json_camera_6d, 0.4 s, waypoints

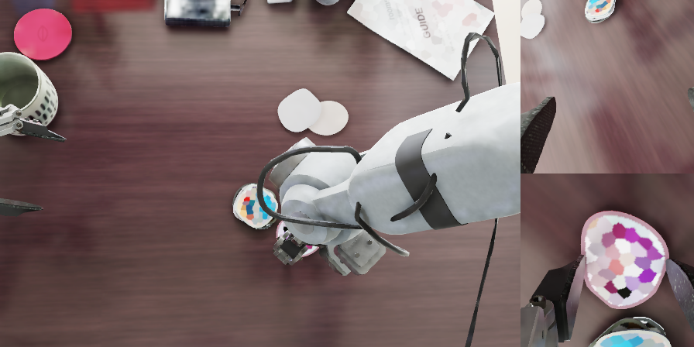R 56 96 870, -8 24 97, -68 70 -23, 55. L -252 0 703, 65 16 74, -34 93 10, 83. Camera 872, 8 -24 -97
{"right": {"position": [0.056, 0.096, 0.870], "rotation": [0.731, 0.673, -0.109, -0.677, 0.698, -0.233], "gripper": 0.055}, "left": {"position": [-0.252, 0.000, 0.703], "rotation": [0.679, 0.320, -0.661, -0.343, 0.934, 0.100], "gripper": 0.083}}

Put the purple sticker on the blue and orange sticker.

{"right": {"position": [0.053, 0.087, 0.850], "rotation": [0.732, 0.673, -0.107, -0.677, 0.699, -0.232], "gripper": 0.045}, "left": {"position": [-0.253, 0.000, 0.703], "rotation": [0.679, 0.320, -0.661, -0.342, 0.934, 0.100], "gripper": 0.084}}
